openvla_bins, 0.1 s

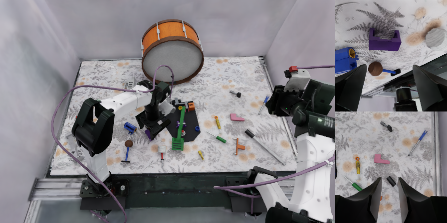R 390 -31 697, 0 -41 91, 100 -2 -1, 25. L -89 90 855, 1 61 80, 66 59 -46, 76. Camera 853, -2 -51 -86

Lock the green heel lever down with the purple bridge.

128 128 128 128 128 128 72 128 129 129 129 130 131 217
